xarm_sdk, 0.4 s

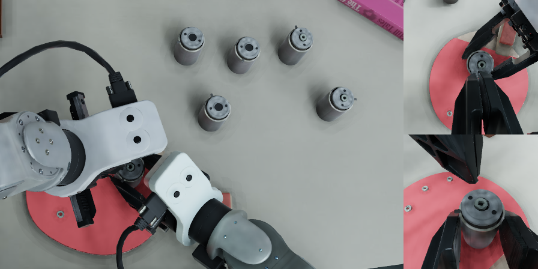R 282 -42 40, 60 69 -40, 75 -66 -1, 31. L 280 -31 88, 14 -48 -87, -97 -26 -1, 0. Camera 147 -3 733, 24 -17 -96, -6 -98 16
right.set_servo_cartesian([281.9, -42.0, 40.0, -178.8, -66.4, 47.7])
right.set_gripper_position(331)
left.set_servo_cartesian([280.4, -31.0, 88.5, -179.4, -29.9, -75.4])
left.set_gripper_position(0)

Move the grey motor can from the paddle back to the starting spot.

right.set_servo_cartesian([281.6, -42.1, 40.0, -178.9, -66.3, 47.8])
right.set_gripper_position(296)
left.set_servo_cartesian([274.9, -21.6, 93.1, -180.0, -30.1, -75.6])
